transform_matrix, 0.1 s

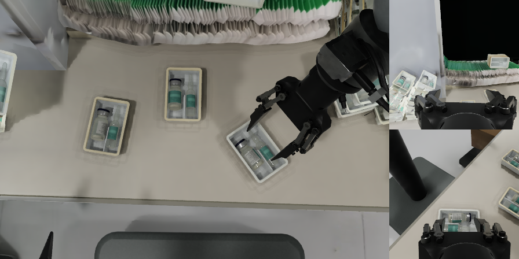R 426 -101 61, -33 42 -85, 79 62 -1, 59. L 289 208 222, 94 -16 -30, -16 -99 0, 89. Camera 288 -3 714, 23 1 -97, 1 -100 -1
right matrix: -0.517 0.788 -0.333 0.426 0.669 0.615 0.417 -0.101 0.534 -0.007 -0.846 0.061; gripper: 0.059
left matrix: 0.292 -0.165 0.942 0.289 -0.052 -0.986 -0.156 0.208 0.955 -0.003 -0.297 0.222; gripper: 0.089

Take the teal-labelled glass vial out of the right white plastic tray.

right matrix: -0.489 0.782 -0.385 0.422 0.619 0.623 0.479 -0.094 0.614 -0.004 -0.789 0.052; gripper: 0.060
